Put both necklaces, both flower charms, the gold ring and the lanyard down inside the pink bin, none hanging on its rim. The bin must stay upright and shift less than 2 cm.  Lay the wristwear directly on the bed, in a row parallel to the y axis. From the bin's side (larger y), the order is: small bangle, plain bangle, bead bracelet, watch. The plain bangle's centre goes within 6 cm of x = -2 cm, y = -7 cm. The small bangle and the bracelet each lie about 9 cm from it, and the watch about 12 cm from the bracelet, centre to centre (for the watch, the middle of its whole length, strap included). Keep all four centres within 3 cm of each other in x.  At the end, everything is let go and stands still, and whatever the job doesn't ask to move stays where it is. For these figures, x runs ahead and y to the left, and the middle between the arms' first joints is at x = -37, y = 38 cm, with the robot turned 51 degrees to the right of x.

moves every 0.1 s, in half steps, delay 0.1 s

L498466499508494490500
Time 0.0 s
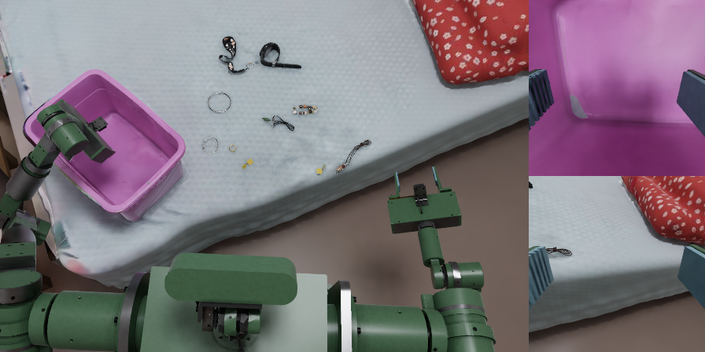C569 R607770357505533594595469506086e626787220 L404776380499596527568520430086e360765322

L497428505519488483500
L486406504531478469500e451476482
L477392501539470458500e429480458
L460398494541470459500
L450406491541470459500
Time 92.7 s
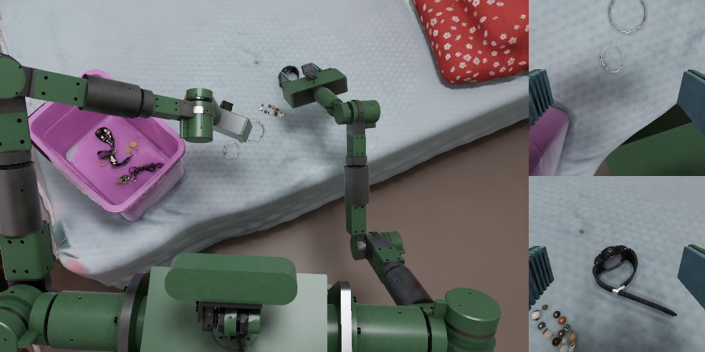C569 R535777436471557577594500535085e573780312 L487763381510597523592499461086e412649346

done
